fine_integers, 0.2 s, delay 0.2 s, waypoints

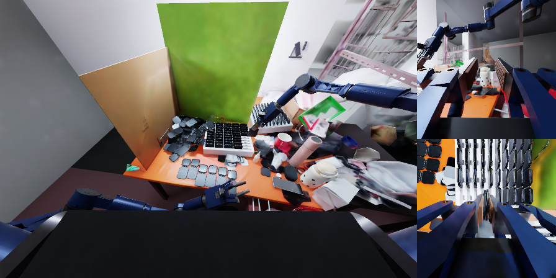R 600 -299 173, 4 42 -91, 99 -13 -1, 7. L 217 -156 164, 17 -90 39, -98 -19 0, 29. Base. Camera 21 -1 682, 68 1 -73, 0 -100 0
59965,-29870,17339,-21164,-18549,-4539,743,21650,-15645,16385,10148,-8388,15307,2944,0,0,0

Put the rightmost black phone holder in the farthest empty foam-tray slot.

61955,-26852,14302,-20622,-18805,-4314,0,21627,-15635,16350,10175,-8356,15260,3044,-7,3,5
